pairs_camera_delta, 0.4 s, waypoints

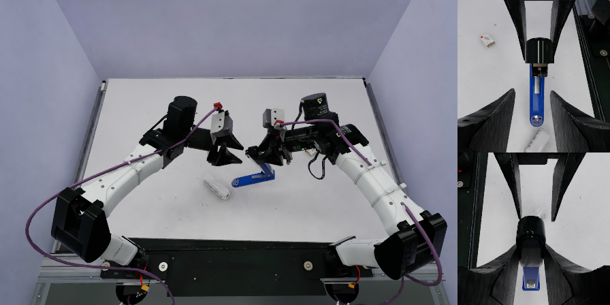R 83 5 799, -92 17 37, 5 -85 52, 30. L 30 2 815, 97 17 17, -6 85 -52, 41. Camera 951, -1 -51 -86

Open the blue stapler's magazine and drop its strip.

R: position x=+0 y=+0 z=+0 grip=-30 | L: position x=+10 y=+0 z=-13 rotation rx=-0.3 ry=+0.4 rz=+0.7 grip=-1
